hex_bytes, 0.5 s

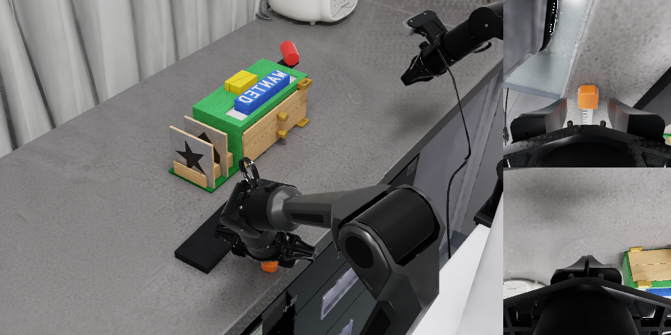R 325 679 1130, -44 79 43, -70 0 -71, 0. L 33 777 725, 17 89 43, -94 1 35, 53. Camera 806, 0 63 78, 100 0 0

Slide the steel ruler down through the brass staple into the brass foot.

800800800800800800FFF805805844800800800634
